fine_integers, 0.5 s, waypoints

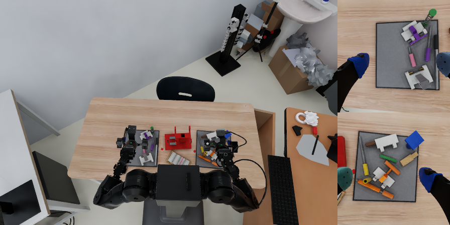R 271 -232 194, 61 -8 -79, -1 -100 10, 95. L 279 237 195, 62 5 -78, -2 -100 -7, 95. Camera -111 17 1246, 47 2 -88, 2 -100 -2
27107,-23183,19364,28848,292,9782,9479,27927,23693,19469,-29064,648,-10126,9480

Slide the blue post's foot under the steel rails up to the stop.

32039,-27151,14744,28761,-7620,6224,5622,27925,23690,19469,-29065,652,-10146,9480
